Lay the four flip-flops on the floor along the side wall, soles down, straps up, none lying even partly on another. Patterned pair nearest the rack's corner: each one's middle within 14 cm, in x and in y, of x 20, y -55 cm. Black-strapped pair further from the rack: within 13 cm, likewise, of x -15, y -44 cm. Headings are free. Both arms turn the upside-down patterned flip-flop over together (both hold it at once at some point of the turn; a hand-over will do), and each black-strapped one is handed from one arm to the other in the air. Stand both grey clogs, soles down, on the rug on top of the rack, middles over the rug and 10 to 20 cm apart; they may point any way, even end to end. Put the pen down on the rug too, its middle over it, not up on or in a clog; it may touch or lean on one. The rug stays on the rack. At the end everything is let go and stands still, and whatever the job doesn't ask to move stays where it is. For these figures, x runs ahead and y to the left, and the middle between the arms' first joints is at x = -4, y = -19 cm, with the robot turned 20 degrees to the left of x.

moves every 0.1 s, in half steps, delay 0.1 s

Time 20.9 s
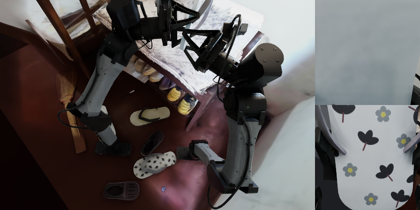C562 R519568337420484558518586548099 L528564347599486494484410458078

R493500527500506504500
R493500525500504504500
R495500523498504504500
R498502518498504502500
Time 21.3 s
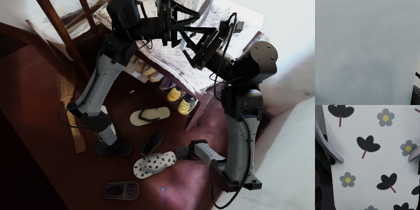C562 R517568339420482558516586549099 L528564347599486493485410459078

R502502516498506502500
R502504516498506502460
R502504516498506502460
R504502514498504500460
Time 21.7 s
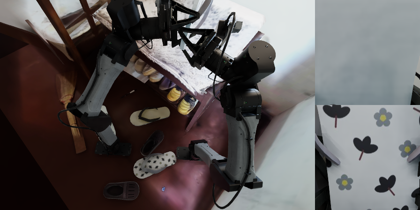C562 R517568340421482558516586548071 L528564347599486494484411458078

R502494504502504500460
R502494504502502500460
R502494504502502500460
R502494504
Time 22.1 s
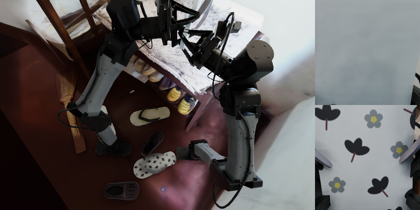C562 R517569340421482559516587547063 L528564347599485494484411458078

R502494504
R502494502
R502494502
R502496500
R502496500 L502502496
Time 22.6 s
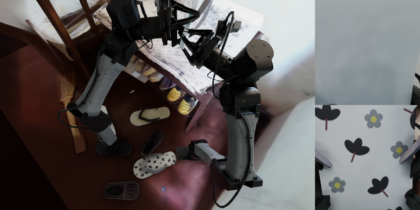C562 R517569341421482559516587547063 L528564348599485495484411458078

R502496498 L502502496
R502496498 L502502496
R502496498 L502502496
R502496498 L502500496
R500496498 L502502496
R500496496 L502500496
R502496498 L502500496
R502496498 L502500496502504502521
R502496498 L502500496502504500521
R502496498 L500498498502502500518
